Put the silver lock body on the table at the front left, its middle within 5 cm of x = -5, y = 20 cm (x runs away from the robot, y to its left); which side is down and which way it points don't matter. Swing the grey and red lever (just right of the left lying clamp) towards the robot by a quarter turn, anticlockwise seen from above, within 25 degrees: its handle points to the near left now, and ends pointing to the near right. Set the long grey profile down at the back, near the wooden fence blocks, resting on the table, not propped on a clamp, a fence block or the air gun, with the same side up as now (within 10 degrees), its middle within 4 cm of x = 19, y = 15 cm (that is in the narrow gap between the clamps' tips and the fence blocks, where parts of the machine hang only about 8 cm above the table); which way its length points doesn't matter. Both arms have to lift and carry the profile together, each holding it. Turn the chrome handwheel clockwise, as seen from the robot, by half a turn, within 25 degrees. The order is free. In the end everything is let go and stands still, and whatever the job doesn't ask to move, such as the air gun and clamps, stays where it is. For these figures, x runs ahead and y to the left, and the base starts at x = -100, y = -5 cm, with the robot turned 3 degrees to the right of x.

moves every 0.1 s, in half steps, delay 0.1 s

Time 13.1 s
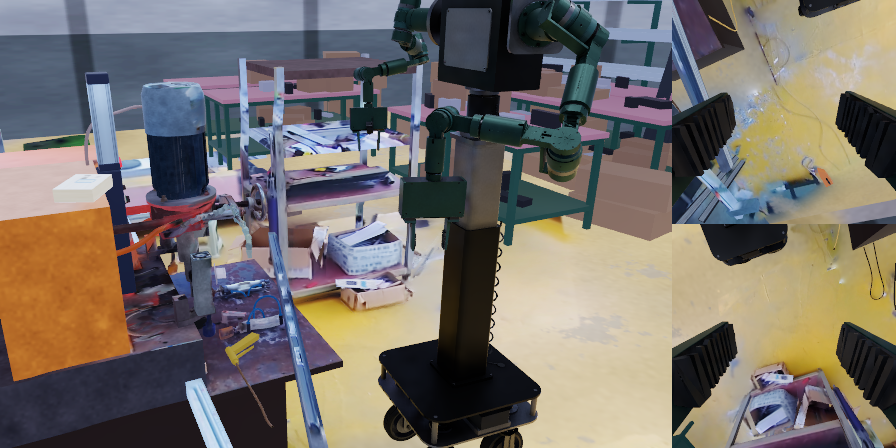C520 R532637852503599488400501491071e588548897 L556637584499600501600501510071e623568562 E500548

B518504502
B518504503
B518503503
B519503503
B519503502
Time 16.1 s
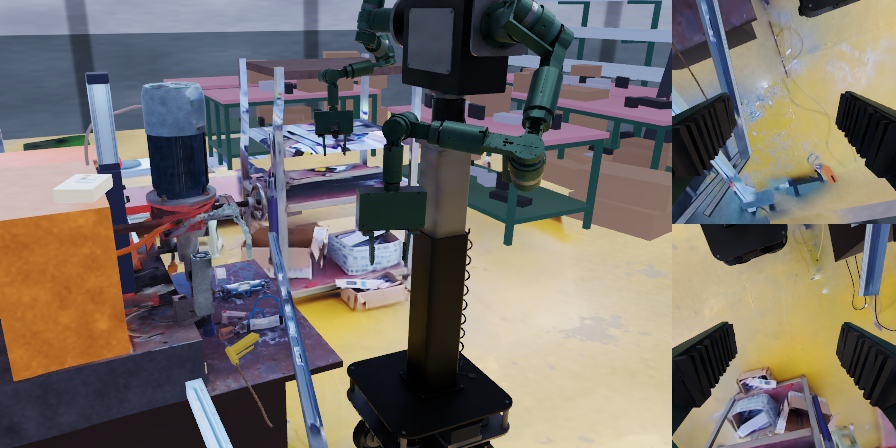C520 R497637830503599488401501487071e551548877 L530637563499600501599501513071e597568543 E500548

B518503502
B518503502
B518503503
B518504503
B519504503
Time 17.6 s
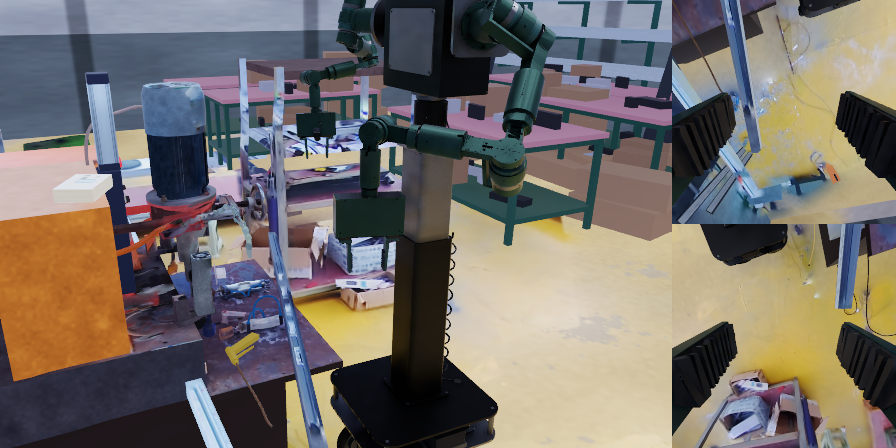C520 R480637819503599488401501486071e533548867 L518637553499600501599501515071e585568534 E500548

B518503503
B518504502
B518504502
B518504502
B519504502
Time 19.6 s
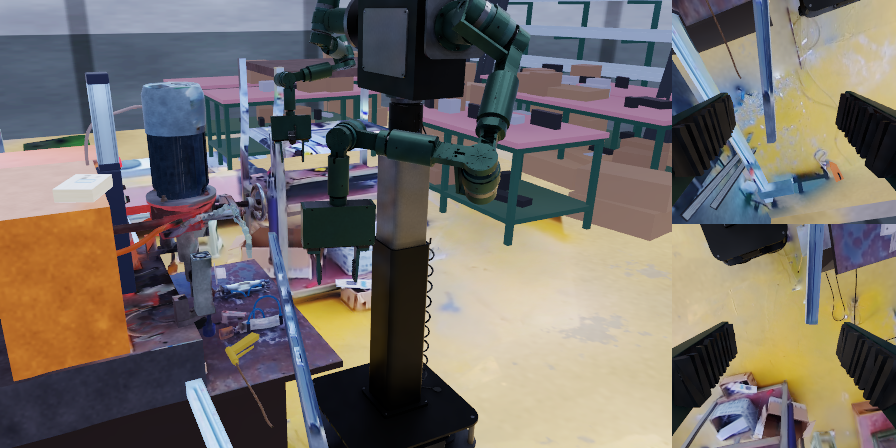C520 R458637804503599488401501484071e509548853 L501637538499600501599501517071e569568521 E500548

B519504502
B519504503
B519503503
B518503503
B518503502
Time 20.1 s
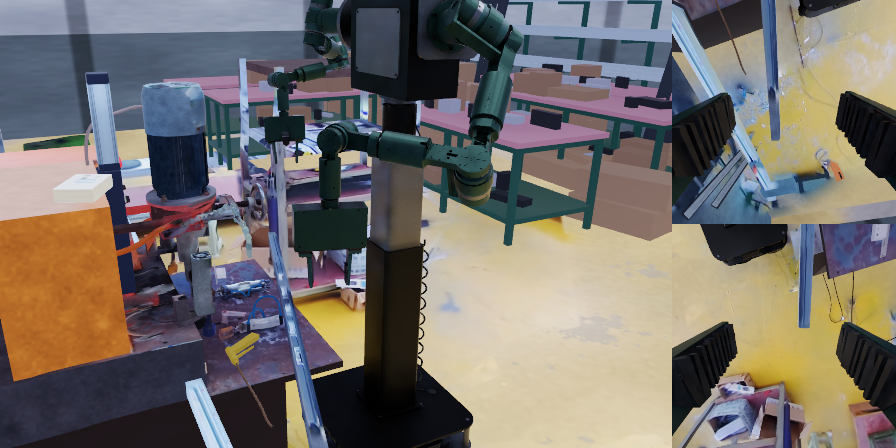C520 R452637799503599488401501483071e503548849 L497637534499600501598501518071e565568517 E500548

B518504502
B519504502
B519504503
B514503502
B509502501
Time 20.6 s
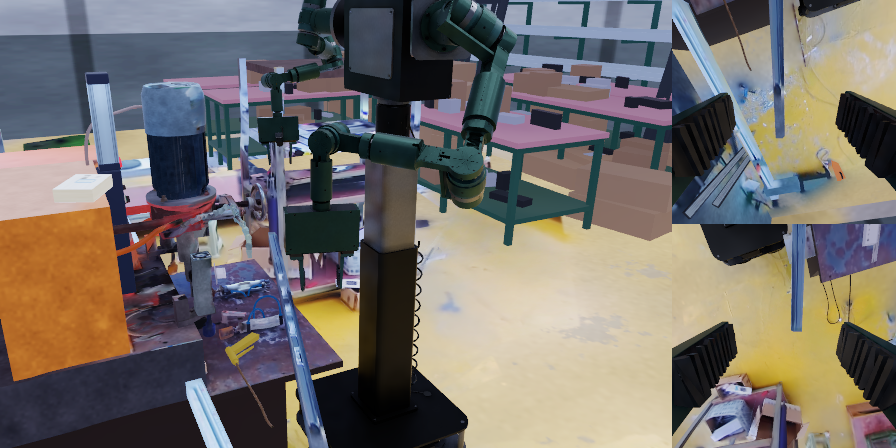C520 R446637796504599488402501482071e498548846 L493637531499600501598501518071e561568514 E500548

hold
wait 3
B505501501
B510502501
B514502501
B516502501
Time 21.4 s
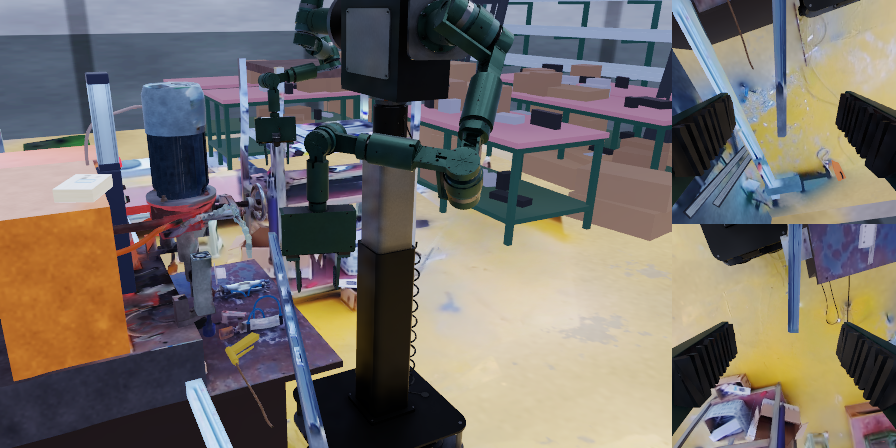C520 R444637794504599488402501482071e495548844 L491637529499600501598501518071e559568513 E500548

B516502502
B512501501
B508501501
hold
hold
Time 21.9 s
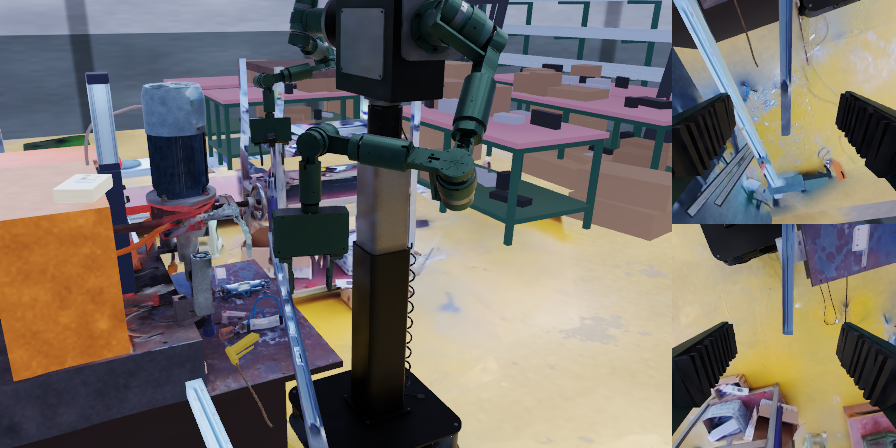C520 R440637792504599488402501482071e491548842 L488637527499600501598501519071e556568511 E500548

hold
hold
R500514500e503514499 L500514500e497514501
R500528500e503528499 L499528502e497528501
R500532500e498536504 L499532502e497536496
R500536500e498540504 L499536497e498540495
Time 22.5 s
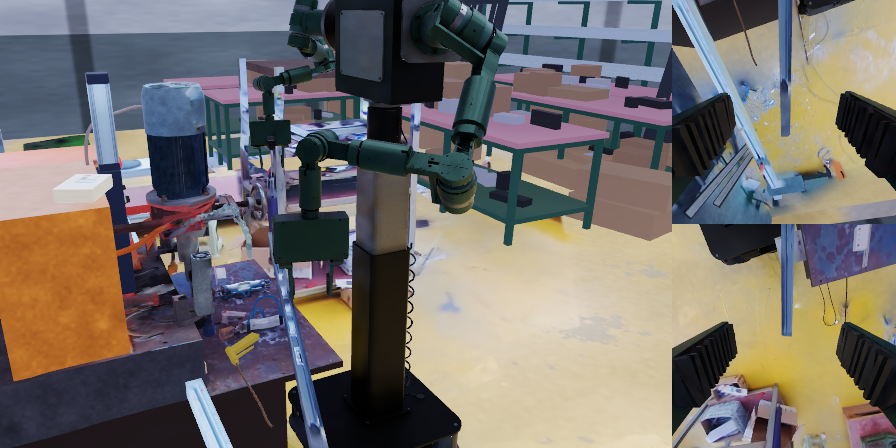C520 R439641791503599488402501482071e491551841 L488640527499600500598501519071e556571511 E500548

R500536500e499538502 L500536500e499538497
R500534500e498538504 L502534501e498538495
R500536500e498540504 L501536498e498542495
R500536500e499538502 L500536500e497538496
R500536500e500536500 L500536500e498536499
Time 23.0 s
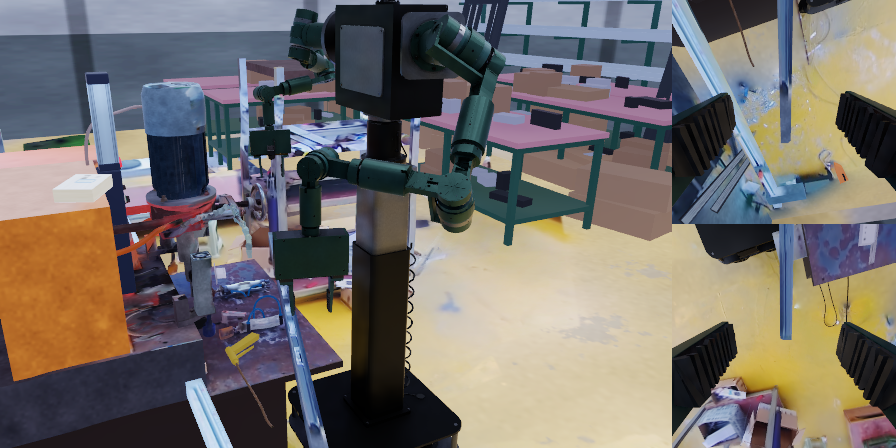C520 R440650791503599488402501481071e491561841 L488650527499600500598501519071e556581511 E500549

R501534498e498536504 L500532500e497538496
R500536500e498540504 L500536500e497540496
R500536500e499538502 L500536500e498538499
R500534500e498538504 L500532500e496540494
R500536500e498540504 L500536500e496542494
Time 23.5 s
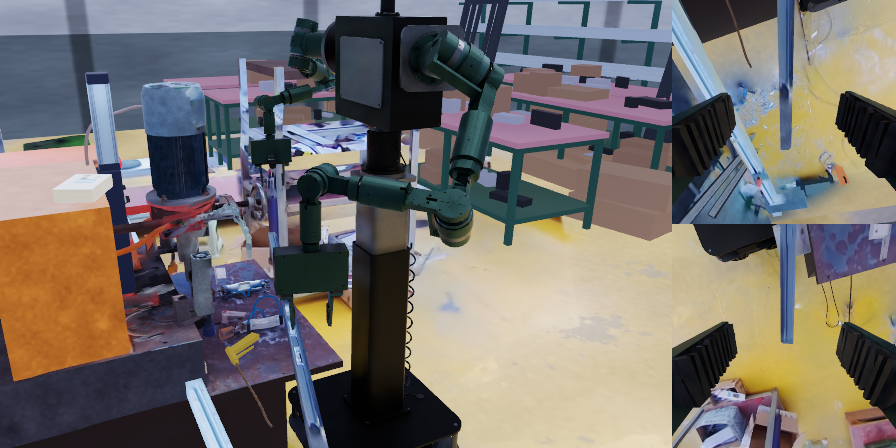C520 R439659791503599488402501482071e491569841 L488659527499600500598501519071e556589511 E500549

R500536500e499538502 L500536500e497538496
R500536500e500536500 L500536500e498536499
R501532498e498536504 L500534500e497538496
R500536500e498538504 L500536500e497540496
R500536500e501536503 L500534500e498538499
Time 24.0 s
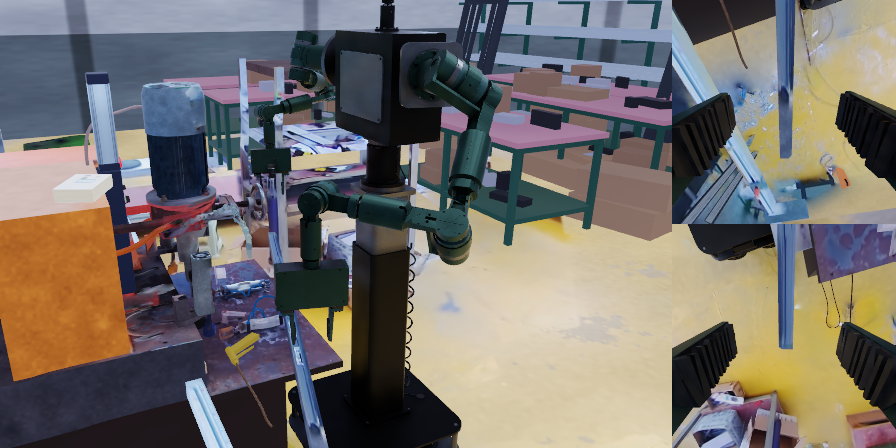C520 R440668791503599488402501481071e491578841 L488668527499600500598501519071e556598511 E500549

R500532500e500538504 L499532502e496538494
R500536500e500540504 L500536500e496540494
R500536500e501538503 L498536499e499538497
R500536500e502536501 L498536499e498536499
R500534500e500536504 L502534501e497538496
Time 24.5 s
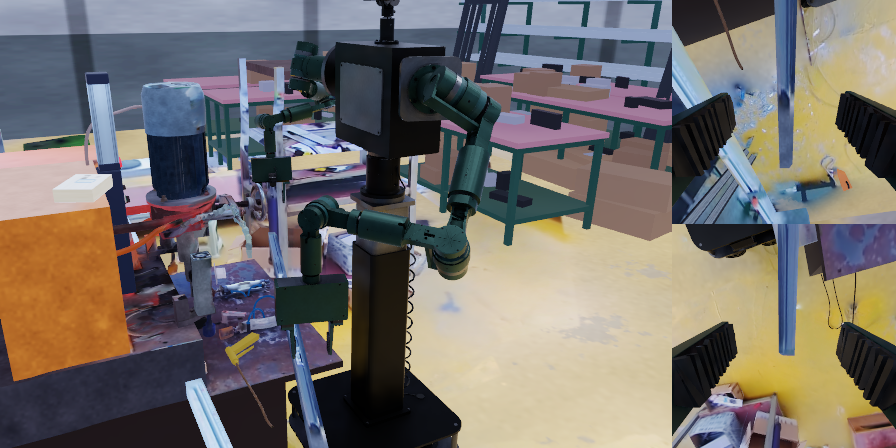C520 R440676791504599488402501481071e491587841 L488676526499600500598501519071e556606511 E500549

R500536500e500538504 L500536500e497542496
R500536500e501536503 L500536500e496538498
R501534498e500538504 L500532500e496538494
R500536500e500540504 L498534499e496542494
R500536500e501536503 L500536500e497540496
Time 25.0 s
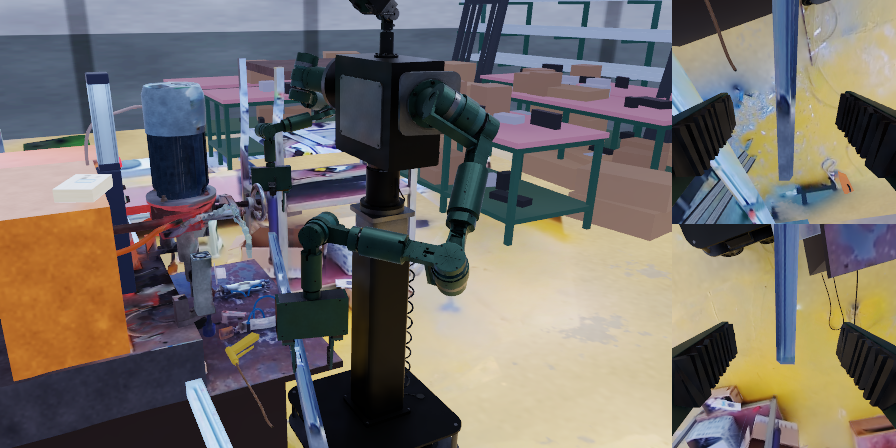C520 R439685791503599488402501482071e491596841 L488685526499600500598501519071e556615511 E500549

R502536501e502534501 L500536500e498536499
R502532501e500536504 L500534500e498538495
R500536500e500540504 L500536500e497542496
R500536500e499538502 L500536500e498538499
R500532500e500538504 L502534501e496538494
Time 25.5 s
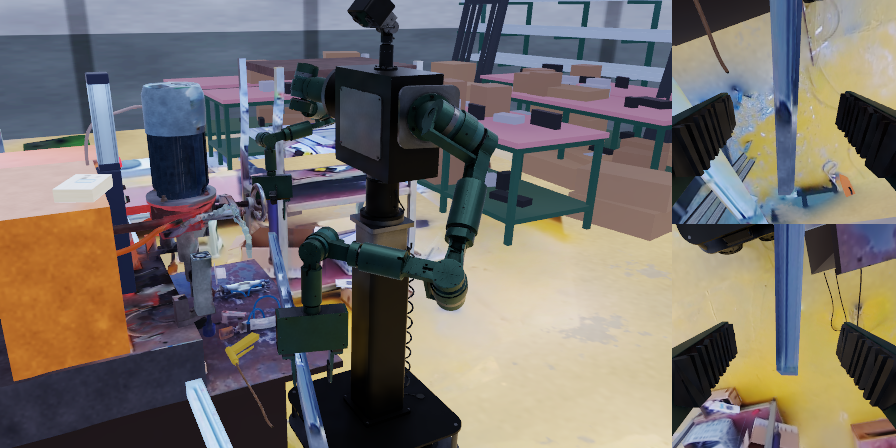C520 R440694791503599488402501481071e491603841 L488694526499600500598501519071e556623511 E500549

R500524500e500528504 L500524500e496530494
R500512500e499514502 L498510499e497514496
R500506500e499506502 L499504502e496508498
R500506500e500508504 L500506500e497510496
R500506500e500508504 L500506500e497510496
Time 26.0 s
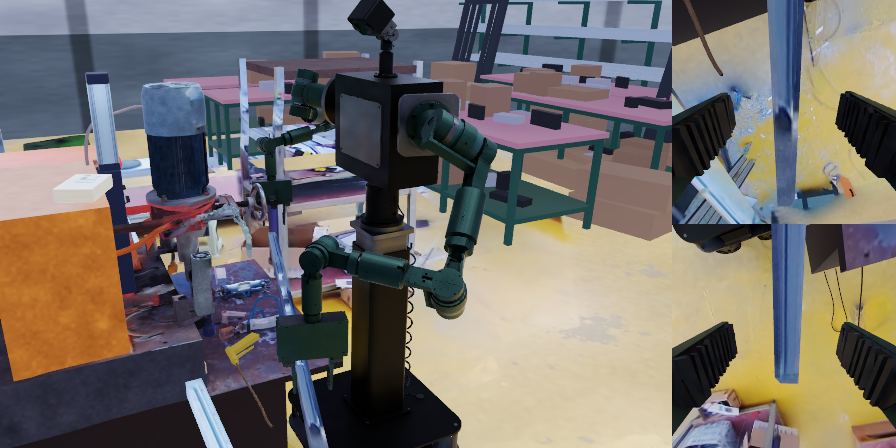C520 R440697791503599488402501481071e491608841 L488697527499600500598501519071e556627511 E500549

R500506500e500510504 L500506500e496510494
R500506500e500510504 L500506500e496512494
R500506500e499512506 L500506500e496514494
R500508500e499510502 L500508500e497510496
R501504498e499506502 L500504500e498506499
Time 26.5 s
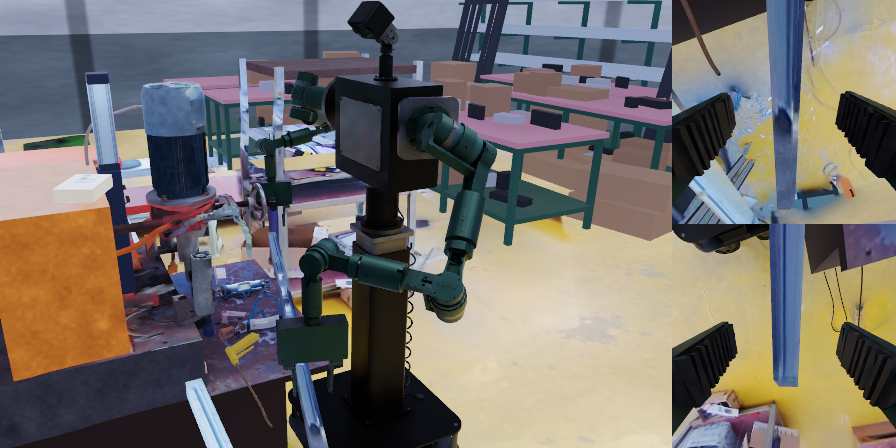C520 R439699791503599488402501482071e491609841 L488699527499600500598501519071e556629511 E500549

R500506500e501506503 L500504500e498508499
R500506500e501508503 L498504499e497508496
R500506500e501508503 L500506500e497508496
R500506500e500508504 L500506500e498510495
R500504500e499510506 L500506500e496512494
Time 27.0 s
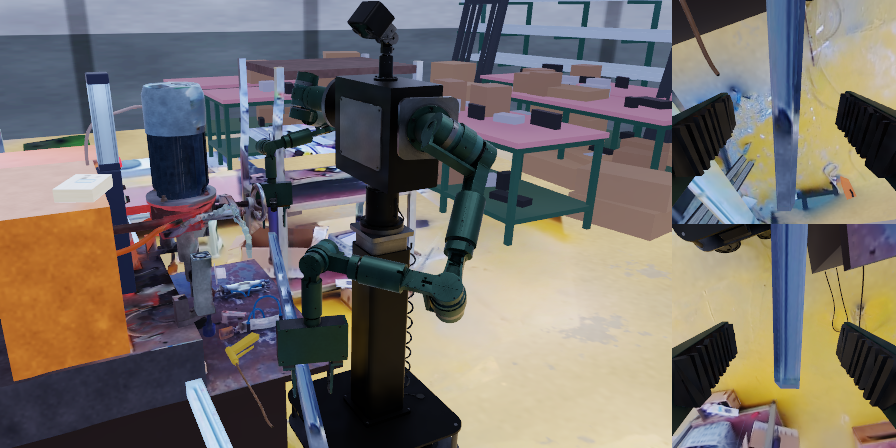C520 R439700791503599488402501481071e491610841 L488699527499600500598501519071e556630511 E500549

R500504500e499510506 L500506500e496512494
R502510501e501508503 L498508499e498510499
R500504500e502502501 Le498504499
Re502502501 Le499502497
Re502502501 Le499502497
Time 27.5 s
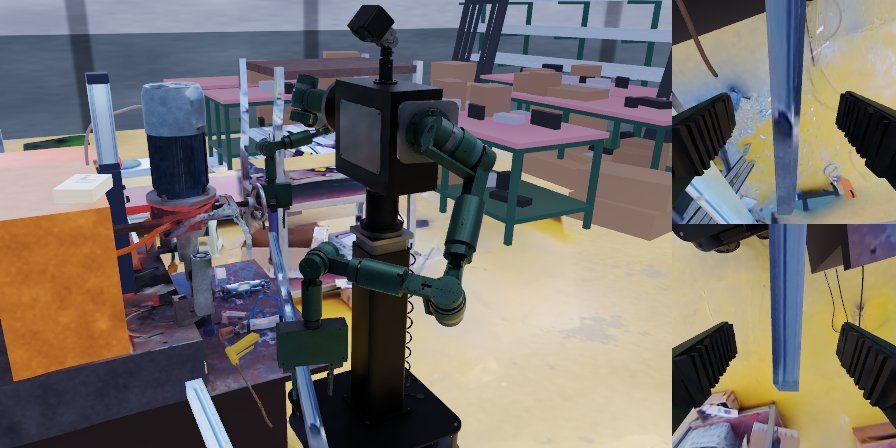C520 R439701791503599488402501482071e492613840 L488701527499600500598501518071e556632511 E500549

Re502500501 Le498502499
Re502500501 Le498502499
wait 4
R501520503 L501520503
R500540504 L504540504
R500548504e532550463 L505548507
R500550504e540560451 L503550508501500498500
R499550502 L503550508
R500550504 L504550506
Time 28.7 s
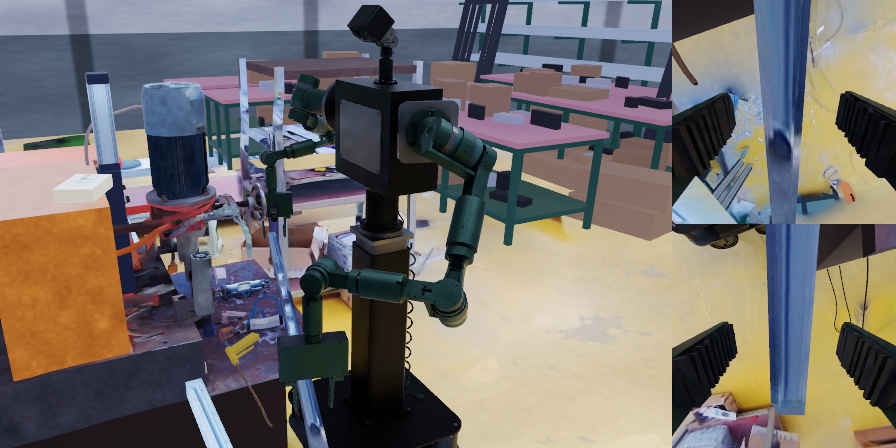C520 R439713793503599488402501481071e496621834 L488712528499600501598500519071e557634514 E500549

R500544504e522534466 L504544506
R500538504e524538461 L502538505
R500522500499502502460 L501520503503500499460
R498506499499502502460 L502506501501500498460
R500500500500500500460 L500502500500500500460
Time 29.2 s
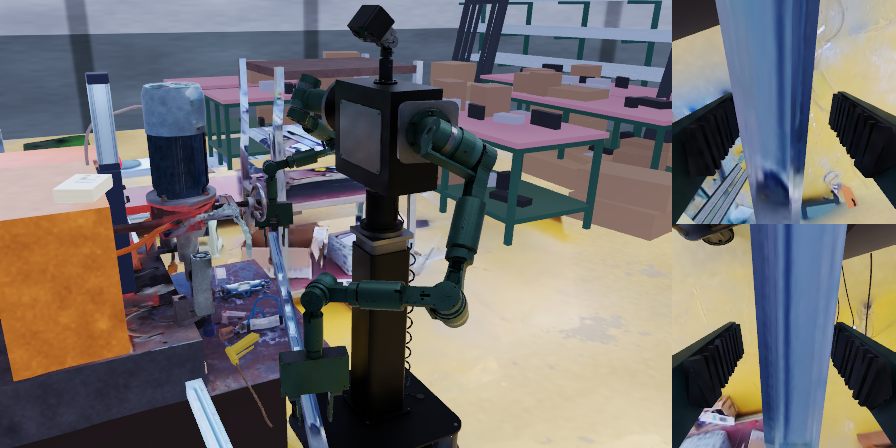C520 R439721794503599488402501482050e499627828 L489720529500600502598500519049e557636516 E500549

R500500500500500500460 L500500500500500500460
R500502500500500500462 L500500500500500500462
R500502500500500500466 L500500500500500500465
R500500500500500500466 L500500500500500500465
R502500501500500500466 L500502500500500500465
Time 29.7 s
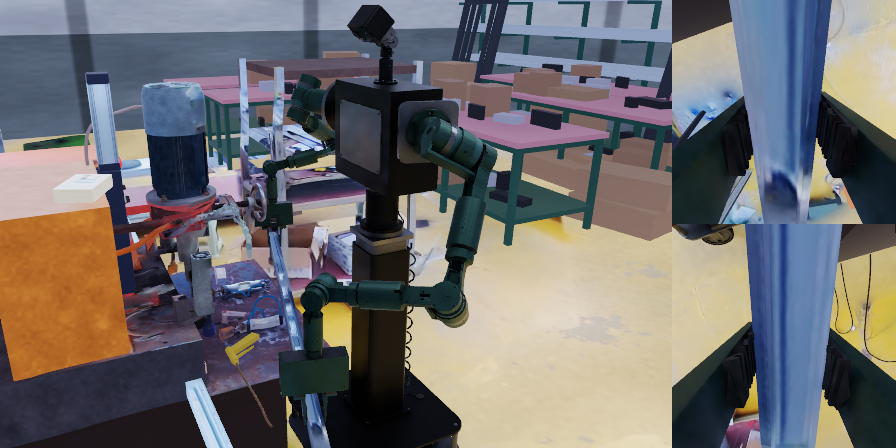C520 R439721794503599488402500481036e499627828 L489720529500600501598500518036e557636516 E500549

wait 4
R500492500 L500484500
R500484500 L500468500
R498476499498500499490 L500456500497500501490
R498472499e512512486 L500448500496500500490
R500470500498500499490e516514481 L501444498
R499468497496502500490 L498442499497500501490
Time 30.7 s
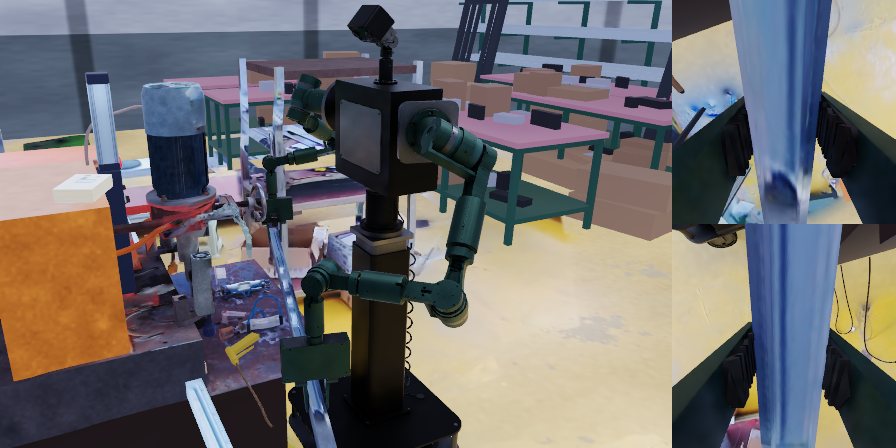C520 R439715794504599487402501481036e500627828 L490710529501600500598499518036e557634514 E500549

R498468499 L498440499
R500468500496500498490 L498440499498500499490
R496468498e501504498 L500440500496500498490
R493468496497500501490e502510492 L498440499
R458474481496496507490 L500454491496496507490
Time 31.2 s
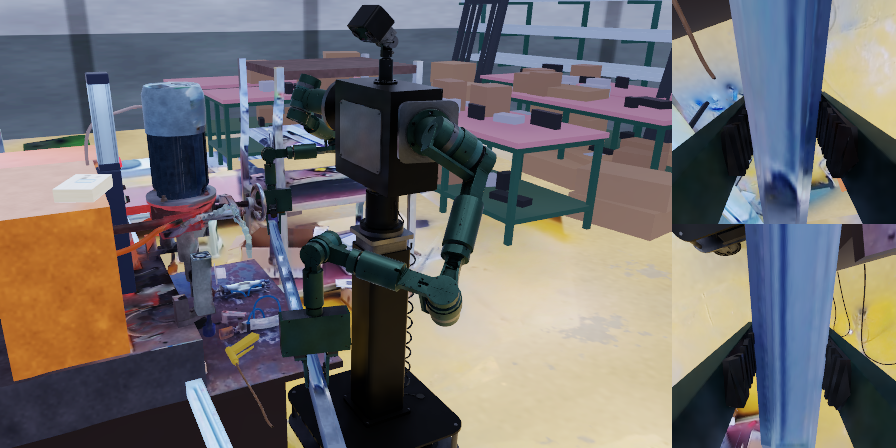C520 R439706793504599484402501480036e499627828 L490694529502600497598499519036e555631511 E500549

R424478468496492512490 L501468485496492512490
R397484455497490514490 L503488481497488514490
R381488447496488516490 L502502479496488516490
R377488443496486518490 L504508478496488516490
R377486441497488519490 L505510480496486516490
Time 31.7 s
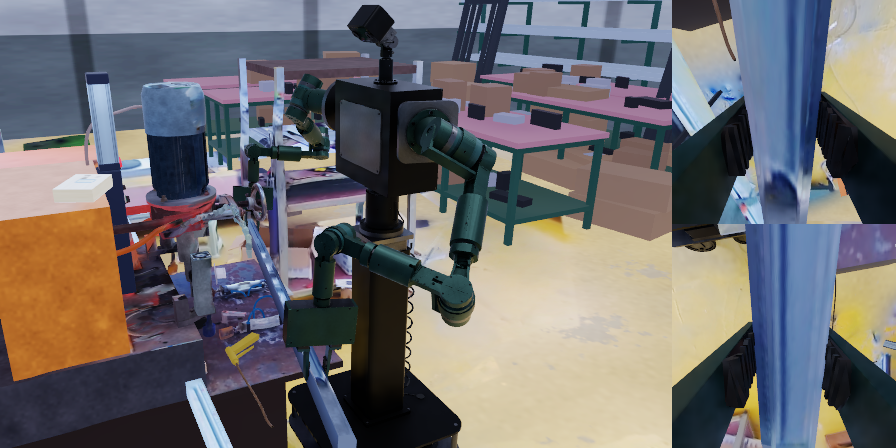C520 R412701782493598481405487471036e479633827 L490689524488599493595513528036e562629508 E500549

R380482440498488517490e392504493 L503512481496486516490
R380480440496488516490e392496493 L503514481496486516490
R392480444496488516490 L499516484496488516490
R405482448496490516490 L496516485496490516490
R425488458496492512490 L492512485498492513490
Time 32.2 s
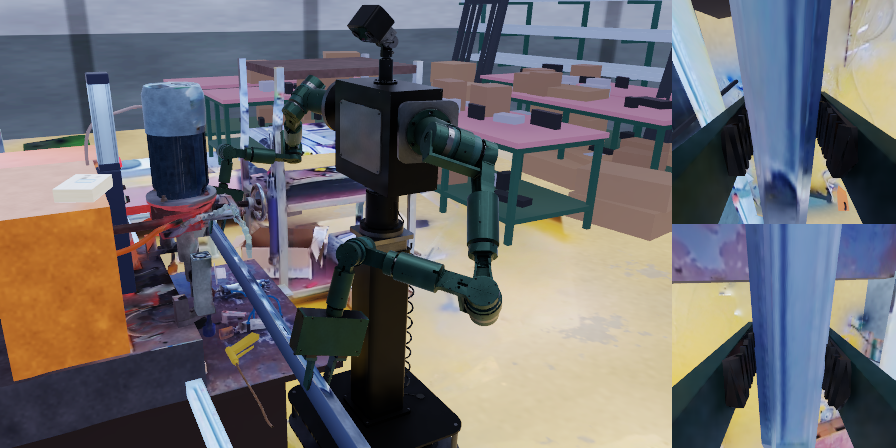C520 R382697767480595477412472462036e455636823 L490693520474596488588528538036e574630509 E500548

R441492466497494510490 L488510487497494510490
R452494471497496510490 L486510488498496508490e509514513
R460498477498498508490 L484508487498496508490e505514512
R464500482498498508490 L480508490496498507490
R466502483496498507490 L479508489497498505490
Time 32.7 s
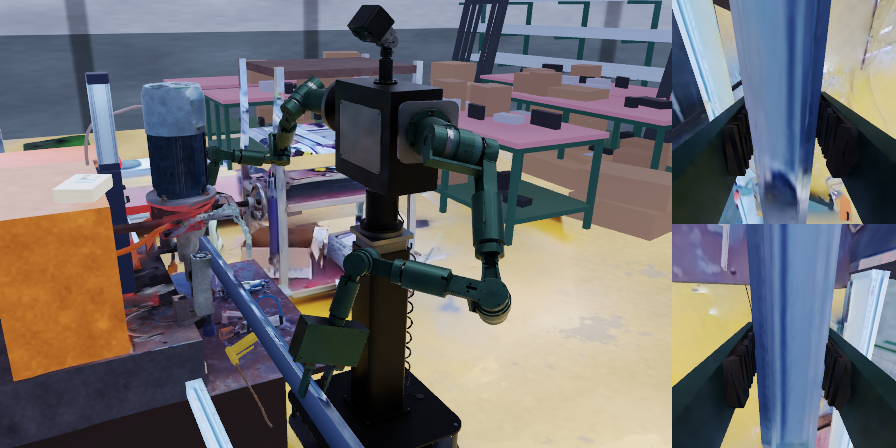C520 R370697759474593474416465459036e446637818 L487695517468594485585535540036e578632511 E500548

R470504485497500505490 L477508488499498506490
R471506486497500505490 L475506487498498508490
R471506486496500507490 L475506487496498507490
R475506487496500507490 L474508489497500505490
R475506487497500505490 L473506486497500505490
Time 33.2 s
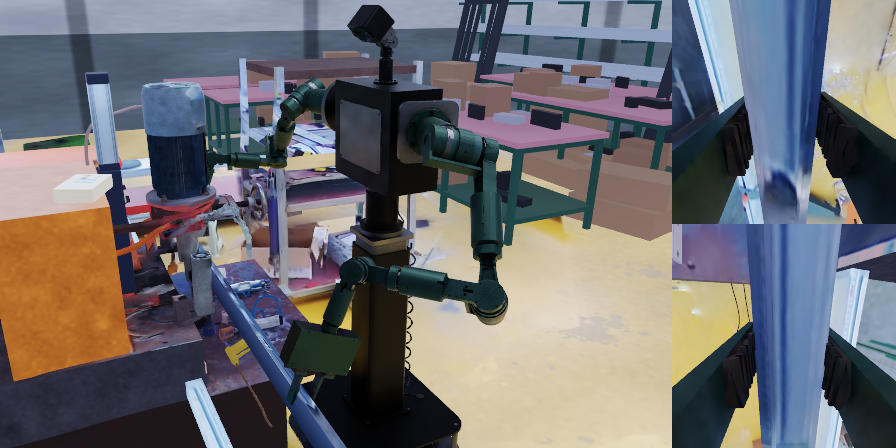C520 R362698755469591471418459460036e443638815 L481697514463591483582541540036e577633512 E500548

R473506486497500505490 L473506486496498507490
R477506488497500505490 L477506488496498507490
R480506490497500505490 L479504489
R489502495 L488500494
L496498498
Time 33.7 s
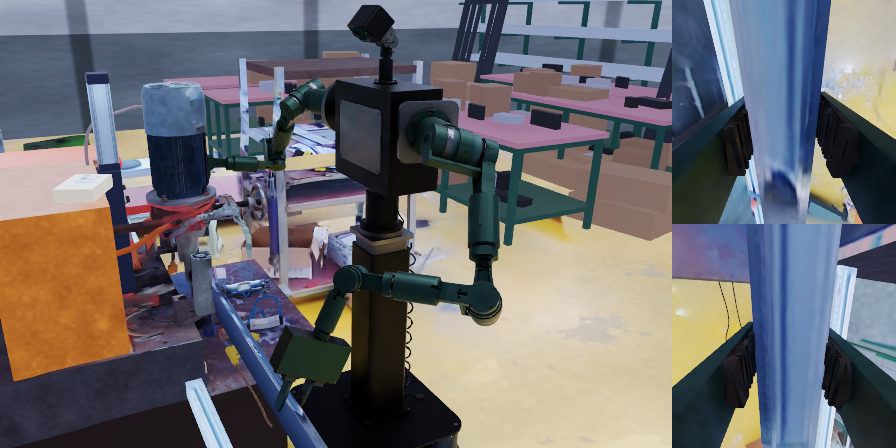C520 R356700753465588469420455461036e442640812 L474699511459589481580545538036e574635513 E500548

hold
hold
R488512494 L486514493
R477526488 L475526487501500503490
R475532487 L474530489
R477534488 L477534488
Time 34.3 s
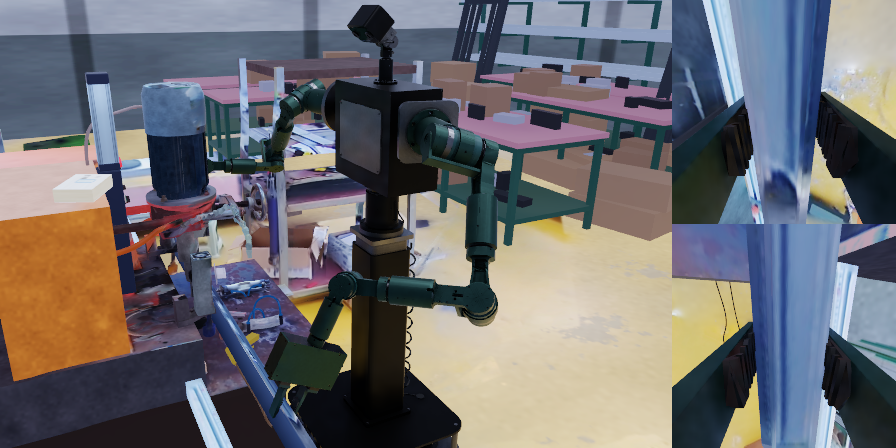C520 R353704751465588469420454461036e440641809 L471704509458589481580546539036e572636515 E500548

R480534490 L478534491
R480536490 L479534492
R480536490 L481536493
R483536489 L481536493
R486530493502500496490 L483530494502500496490
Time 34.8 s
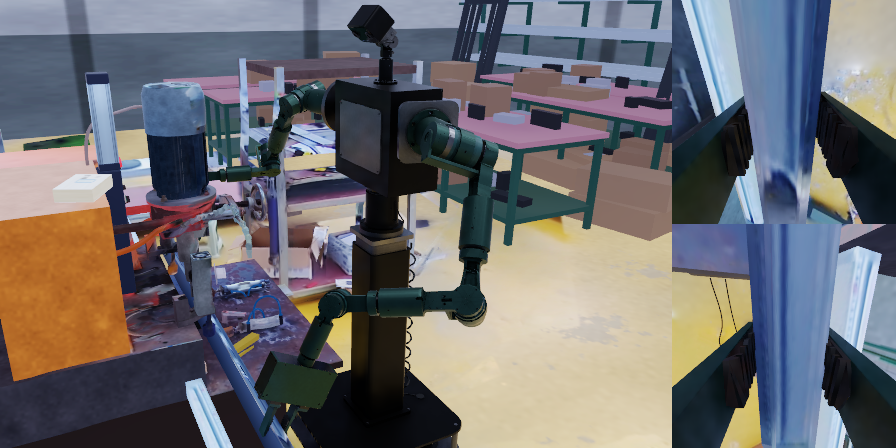C520 R348715748465588469420454461036e436642802 L466714506458589481580546539036e566638517 E500549

R488524494504500493490 L485524495504500493490
R491516495508500484490 L490514497507498486490
R496508498512500477490 L496506500512498477490
R496502498514500473490 L493502501514500471490
R497504501516500468490 L493502501516500468490
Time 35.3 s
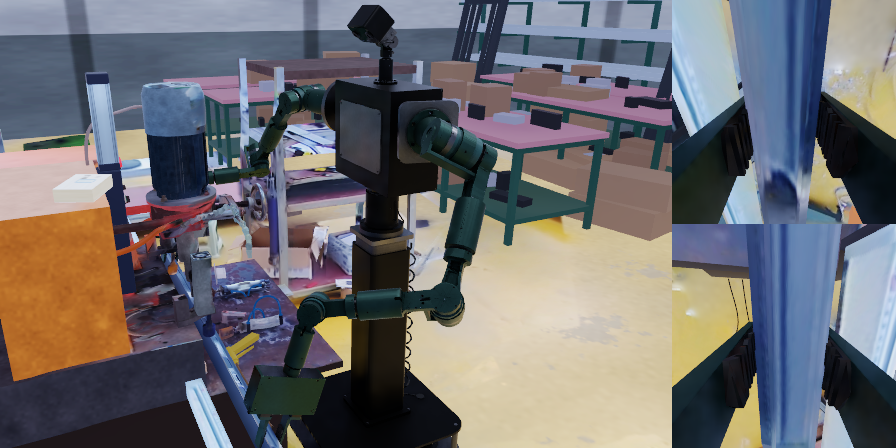C520 R347719748478595476414470458036e426640795 L465718506473595487586530541036e555637518 E500549

R496502500515500470490 L495502502516498472490
R496502498513500475490 L494500504514500476490
R496504498509500482490 L494504504509500482490
R496506498505500487490 L492506503506500488490
R496508498505500491490 L496510500505500491490
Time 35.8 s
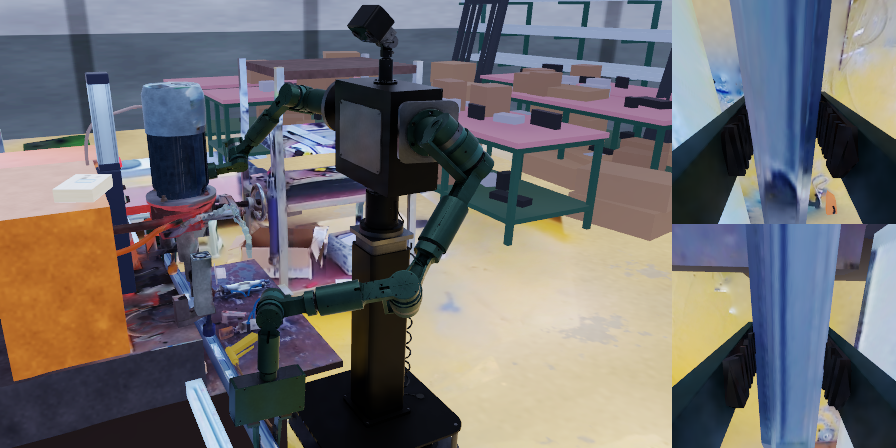C520 R346720748502599488410497456036e409631780 L464720506497600499590503544036e535632520 E500549

R498510495504498493490 L496510500504500493490
R499506497 L497506501
R497500496
hold
hold
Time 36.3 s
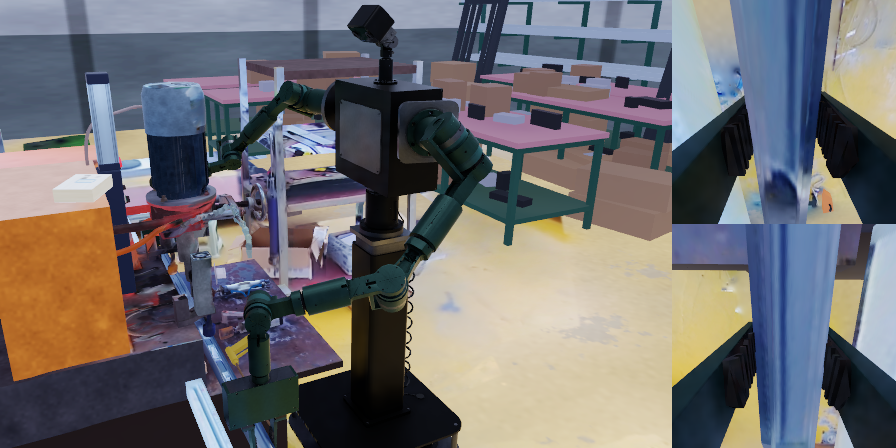C520 R345720747505599489410500456036e406628775 L463720505499600501590500544036e529630522 E500549

R500500500500500500519 L501502503500500500518
R500502500500500500519 L501502503500500500518
R500502500500500500515 L501502503500502500514
hold
hold
hold
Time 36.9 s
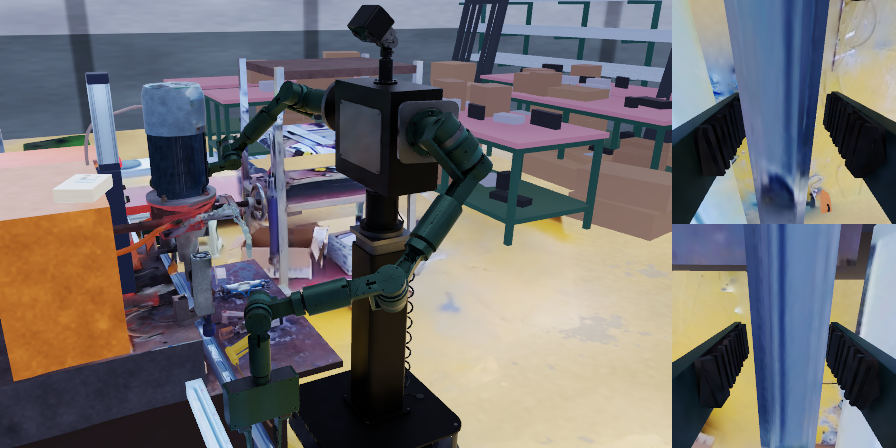C520 R345721747505599489410499456054e406628776 L463720506499600501590500544053e530630521 E500549

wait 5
R502474501 L499472497
R502446501 L499442497
R509430500500500500516 L500426504503496504460
R515422496498500499516 L500418513504492504460
R556450488493504496508 L505448543510478512460
R593480475489506495500 L506476568515466519468
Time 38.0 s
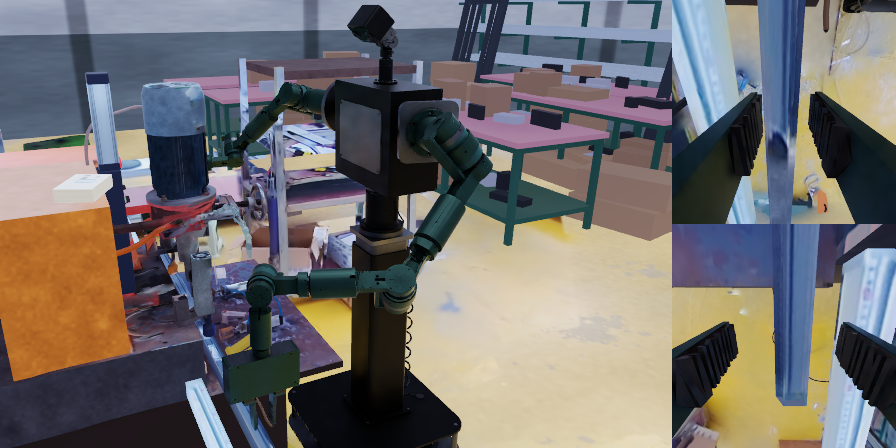C520 R350704745505599486409499458070e410630784 L462702511493600505585504552020e537630517 E500549

R613496472488506494500 L511486584520462522480
R616500471486508493500 L512486591521458524491
R617502472486506493500 L515488595521456524500
R616502471486506493500 L513488594521456524500
R607502471488506494500 L511488598521458524500
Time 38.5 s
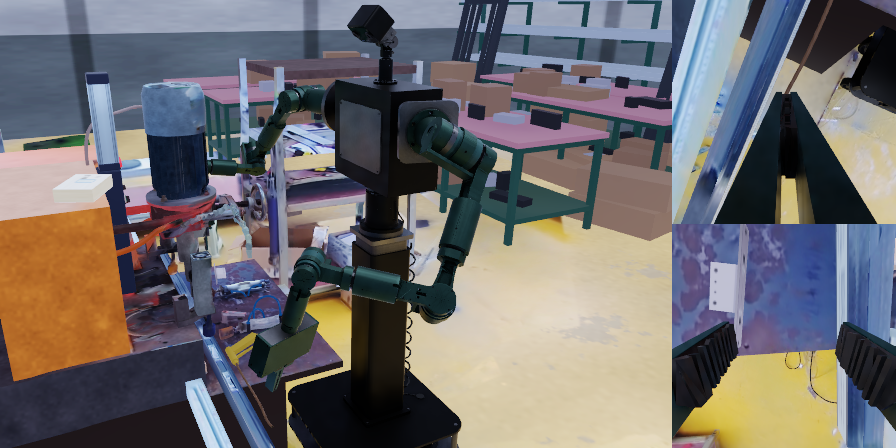C520 R381703736510596472407500464070e428641796 L465698535467593516556505583000e557641523 E500549

R599500474489506495500 L510488599520460523500
R575500480491506495500 L497492608515468519500e548556591
R554502487493504496500 L486496616512474515500e523552606
R528502494 L473500619511482510500
R507502499 L464504619506490505500
